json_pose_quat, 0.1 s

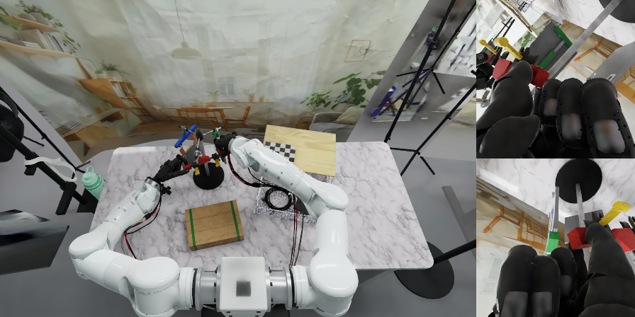R 565 86 321, -10 55 -83, -99 -12 3, 14, tips 7 -130 190, 20 -144 183, 11 -119 114, 15 -111 103, 21 -115 96. L 537 242 257, 13 -97 -19, 99 12 4, 14, tips -22 143 198, -15 154 196, -11 118 119, -7 115 105, 2 117 92. Camera -119 -7 1290, 56 2 -83, -1 -100 -3
{"right": {"position": [0.565, 0.086, 0.321], "rotation": [0.183, -0.713, 0.637, 0.231], "gripper": 0.014, "thumb": [0.007, -0.130, 0.190], "index": [0.020, -0.144, 0.183], "middle": [0.011, -0.119, 0.114], "ring": [0.015, -0.111, 0.103], "little": [0.021, -0.115, 0.096]}, "left": {"position": [0.537, 0.242, 0.257], "rotation": [0.486, 0.520, 0.570, -0.410], "gripper": 0.014, "thumb": [-0.022, 0.143, 0.198], "index": [-0.015, 0.154, 0.196], "middle": [-0.011, 0.118, 0.119], "ring": [-0.007, 0.115, 0.105], "little": [0.002, 0.117, 0.092]}}

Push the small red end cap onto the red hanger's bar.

{"right": {"position": [0.563, 0.087, 0.320], "rotation": [0.181, -0.714, 0.634, 0.235], "gripper": 0.000, "thumb": [0.006, -0.130, 0.190]}, "left": {"gripper": 0.000, "index": [-0.016, 0.154, 0.196]}}
